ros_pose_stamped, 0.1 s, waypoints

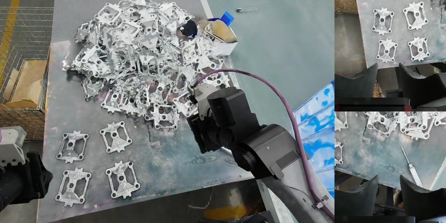R 288 -153 219, 58 16 -80, 26 -97 0, 45. L 279 278 249, 62 -11 -78, -17 -99 0, 46. Camera 124 -4 763, 43 -11 -90, -25 -97 0
right_pose: {position: {x: 0.2882, y: -0.1527, z: 0.2192}, orientation: {x: -0.940, y: -0.125, z: -0.316, w: 0.042}}
right_gripper: {position: 0.0454}
left_pose: {position: {x: 0.2792, y: 0.2779, z: 0.2487}, orientation: {x: 0.940, y: -0.080, z: 0.330, w: 0.028}}
left_gripper: {position: 0.0457}

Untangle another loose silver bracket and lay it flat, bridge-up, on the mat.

finished: true
